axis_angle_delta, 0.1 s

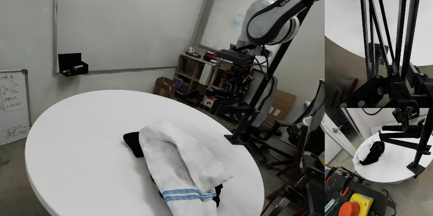R 504 -350 241, -11 -15 -98, 91 -41 -4, 18. Camera 383 453 408, 44 -80 -41, -78 -56 27

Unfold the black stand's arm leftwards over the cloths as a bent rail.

position: 10.9 0.8 0.1; rotation: -0.04 -0.32 0.95 11.4; gripper: 0.0
